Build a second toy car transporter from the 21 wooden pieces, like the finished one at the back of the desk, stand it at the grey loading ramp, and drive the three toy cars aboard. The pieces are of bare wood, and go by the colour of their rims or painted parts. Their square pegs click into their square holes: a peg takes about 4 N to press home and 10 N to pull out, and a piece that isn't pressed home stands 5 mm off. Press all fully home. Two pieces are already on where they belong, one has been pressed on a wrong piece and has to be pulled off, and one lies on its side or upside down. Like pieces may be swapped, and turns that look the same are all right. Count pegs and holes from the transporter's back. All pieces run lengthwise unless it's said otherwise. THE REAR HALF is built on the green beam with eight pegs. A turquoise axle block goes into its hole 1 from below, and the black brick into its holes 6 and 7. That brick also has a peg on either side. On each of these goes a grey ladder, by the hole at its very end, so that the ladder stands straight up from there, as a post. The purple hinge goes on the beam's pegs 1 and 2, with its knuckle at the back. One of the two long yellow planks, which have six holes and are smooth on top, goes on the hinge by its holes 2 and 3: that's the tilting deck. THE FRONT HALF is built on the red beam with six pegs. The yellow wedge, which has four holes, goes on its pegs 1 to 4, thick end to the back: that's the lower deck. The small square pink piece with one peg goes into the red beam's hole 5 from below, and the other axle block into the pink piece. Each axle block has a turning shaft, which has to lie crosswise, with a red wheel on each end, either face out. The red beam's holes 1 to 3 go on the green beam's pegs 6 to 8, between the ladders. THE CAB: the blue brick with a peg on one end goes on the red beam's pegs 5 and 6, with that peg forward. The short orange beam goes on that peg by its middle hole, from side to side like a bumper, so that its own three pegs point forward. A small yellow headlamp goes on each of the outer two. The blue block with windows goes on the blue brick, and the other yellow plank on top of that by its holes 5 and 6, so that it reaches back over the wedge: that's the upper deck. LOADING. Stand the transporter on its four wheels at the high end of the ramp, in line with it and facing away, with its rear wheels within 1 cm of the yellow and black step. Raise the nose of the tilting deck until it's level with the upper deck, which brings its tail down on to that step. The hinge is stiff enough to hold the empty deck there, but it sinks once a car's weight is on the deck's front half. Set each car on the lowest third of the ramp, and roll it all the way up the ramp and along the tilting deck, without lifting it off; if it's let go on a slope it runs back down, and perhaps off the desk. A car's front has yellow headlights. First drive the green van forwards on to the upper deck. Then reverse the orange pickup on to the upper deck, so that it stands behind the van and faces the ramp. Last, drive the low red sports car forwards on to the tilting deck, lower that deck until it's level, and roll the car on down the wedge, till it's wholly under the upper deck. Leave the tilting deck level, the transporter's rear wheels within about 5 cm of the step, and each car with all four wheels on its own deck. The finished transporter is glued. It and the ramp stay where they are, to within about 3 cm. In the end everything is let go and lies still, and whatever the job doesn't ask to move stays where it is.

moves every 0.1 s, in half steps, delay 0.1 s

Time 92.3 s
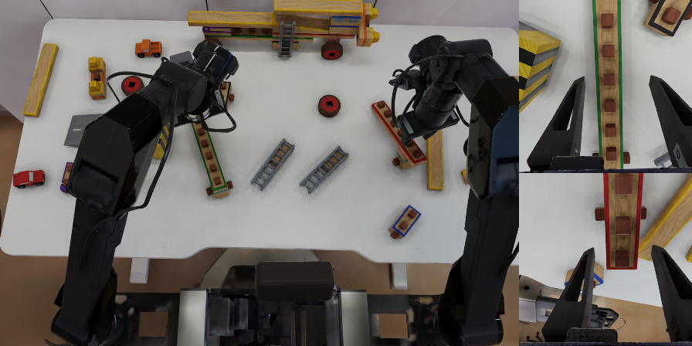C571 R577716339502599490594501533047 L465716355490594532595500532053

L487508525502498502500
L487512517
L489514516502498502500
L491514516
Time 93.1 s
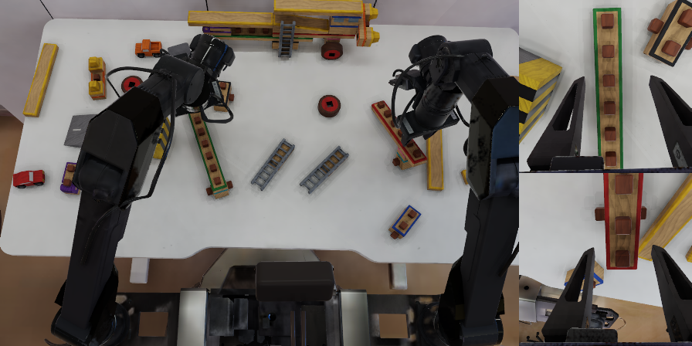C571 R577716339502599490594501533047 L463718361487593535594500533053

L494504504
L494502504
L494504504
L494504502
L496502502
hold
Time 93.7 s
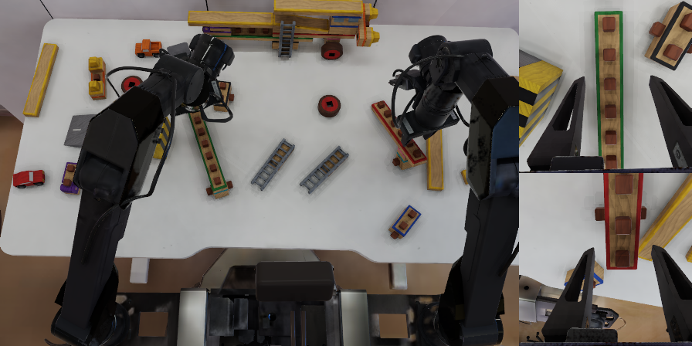C571 R577716339502599490594501533047 L462719362487593535594501533053

hold
hold
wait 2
L498526496
L496550494498500498500
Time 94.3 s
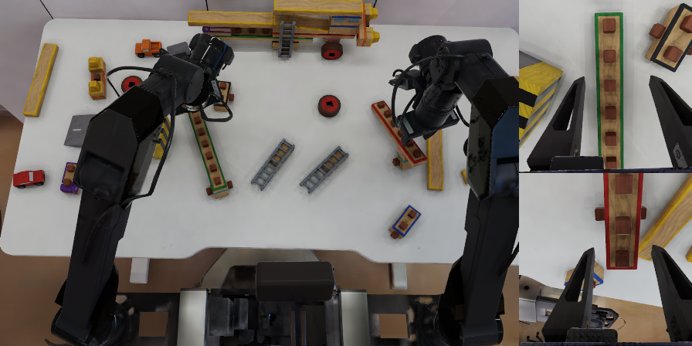C571 R577716339502599490594501533047 L462719363487592536594500534053

L494544490
L494540492
L498538496
L498538494
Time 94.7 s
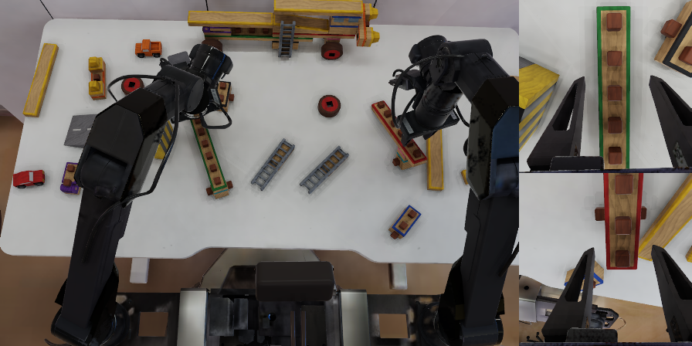C571 R577716339502599490594501533047 L461727362487593535594500534053

L498534494
L500526496
L500520496
L500518496
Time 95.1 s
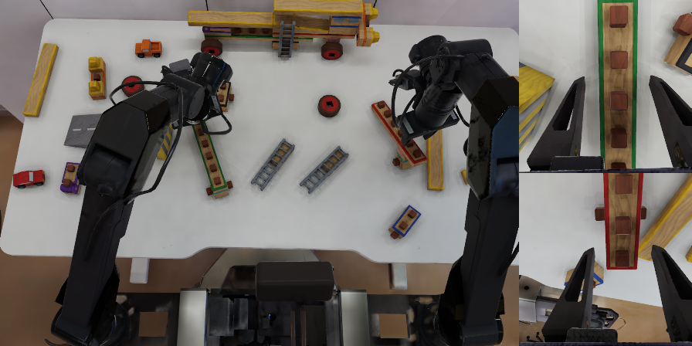C571 R577716339502599490594501533047 L461732361487593535594500534053

L500518498
L500516498
L500516498
L500514498
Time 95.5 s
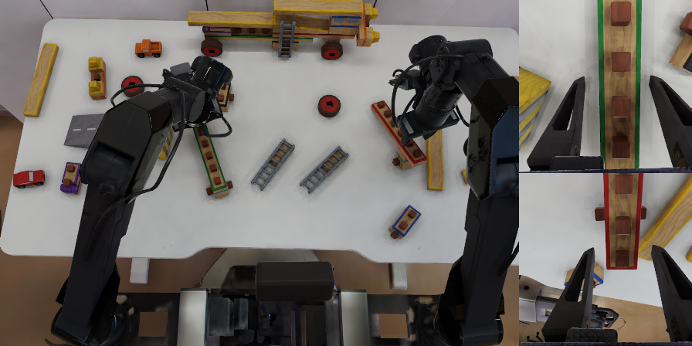C571 R577716339502599490594501533047 L461735361487593535594500534053

L502510498498500500460
L502506498498500500460
L502502498498500500461
L502500498500502498470
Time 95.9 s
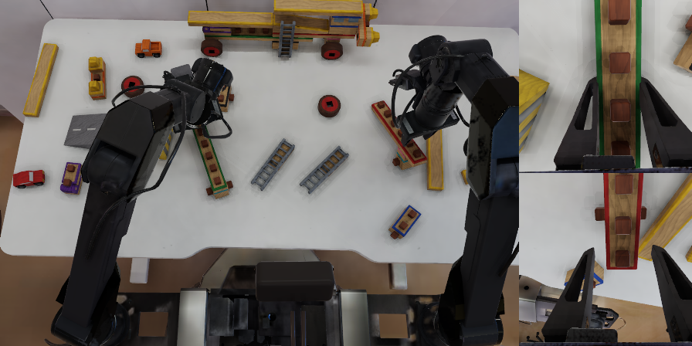C571 R577716339502599490594501533047 L461737361487593534594501534031

L502500498500502498470
L502500498500500500470
hold
hold
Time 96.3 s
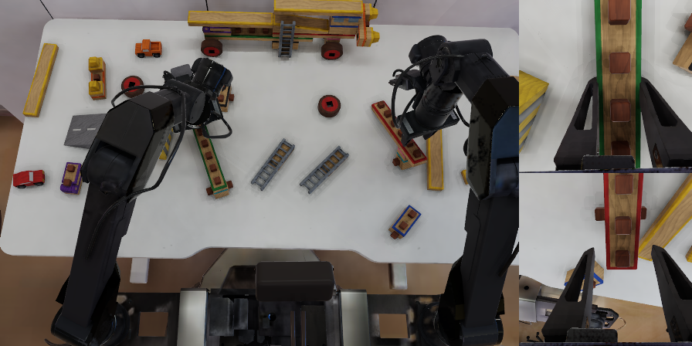C571 R577716339502599490594501533047 L461737361487593535594500534031

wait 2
R495498514506500502500 L500474500
R491498530510502502500 L502448500500502500490
R490498536512502503500 L523432515504514498490
R488500534512500503500 L543426530512522497490
R489502522506500502500 L541446526510518496490
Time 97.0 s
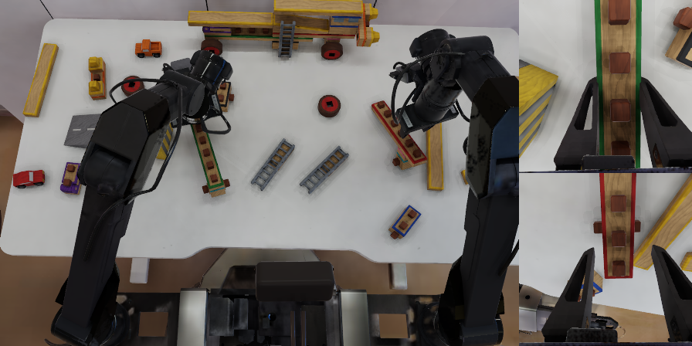C571 R577715344501600496595500533047 L462729362488593534596502529031

R487500527508500504500 L547460524510522498490
R486500537512500505500 L555462530512530499490
R484500545514500505506 L567468535514534499490
R482498545514500505506 L563476533512532499490
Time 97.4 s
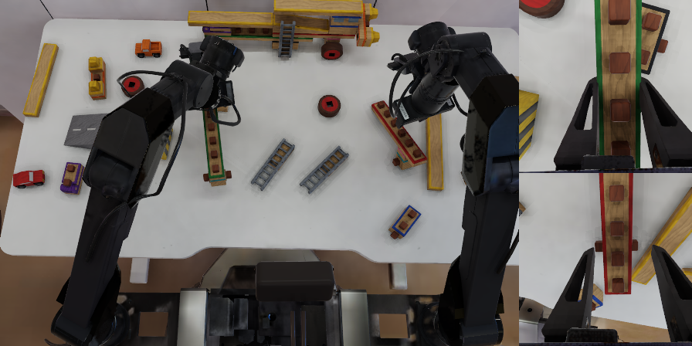C571 R575715350499600502595500532048 L471721367495591542599500511031

R485500531510498504500 L543488520508520498490
R487502525508498502500 L533498518508516500490
R489504524508500502500 L533502520508518500490
R489506526508500502500 L535502520508516498490
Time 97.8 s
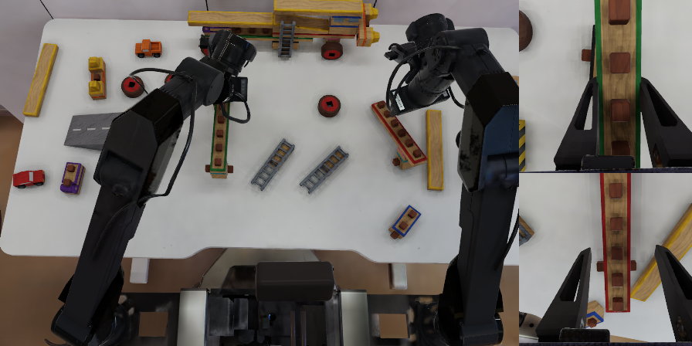C571 R573714356497600509595500532052 L479720371501588547600501496031

R491506518506500502500 L529502515508512498490
R491508516 L514504511506508498490
R491508512504500502500 L504506508
R491510512 L494510504
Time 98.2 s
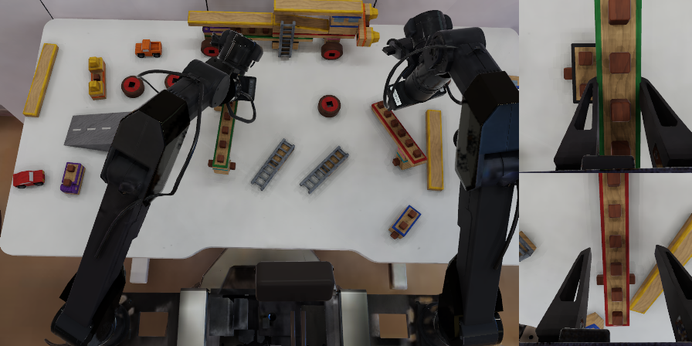C571 R572715360496599513595500532052 L483721373505587549599501488031

R494508510504498502500 L494508506
R494508510 L490510506502502500490
R494508510502500502500 L490508508
R494506506 L494502504
